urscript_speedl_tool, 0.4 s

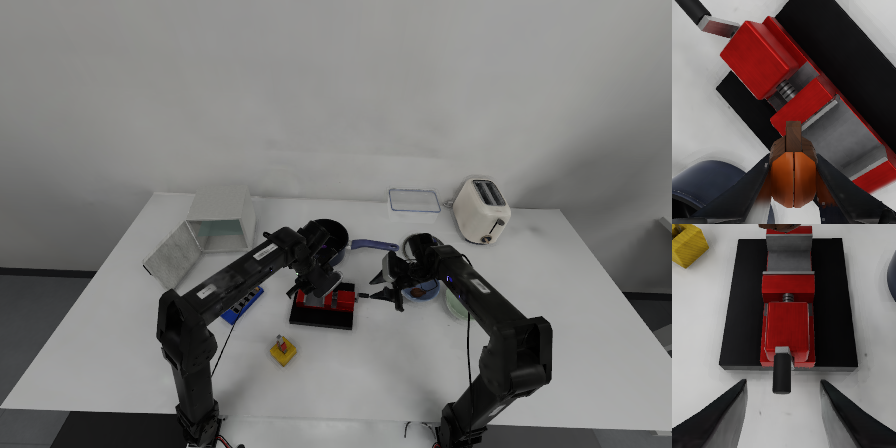R 130 701 398, -72 69 3, 7 3 100, 41. L -20 696 411, 30 94 14, -72 32 -61, 23. Camera 824, 2 73 68, 100 -3 0

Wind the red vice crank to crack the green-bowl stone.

speedl(in_tool([-0.004, 0.000, -0.004, -0.02, -0.02, 0.00]), a=5) # right
rq_move(140) # right
speedl(in_tool([-0.015, 0.017, 0.022, -0.17, -0.12, -0.47]), a=5) # left
rq_move(219) # left
